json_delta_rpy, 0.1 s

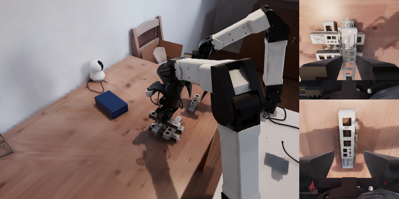R 304 -167 49, -4 17 -99, -99 -12 2, 52. L 336 79 88, 15 2 -99, -1 100 2, 28. Camera 92 581 628, 42 -66 -62, -85 -53 0

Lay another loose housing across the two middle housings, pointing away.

{"right": {"position": {"x": 0.1, "y": -0.4, "z": -6.0}, "grip": 0.61}, "left": {"position": {"x": -0.2, "y": 0.3, "z": -5.2}, "grip": 0.00}}
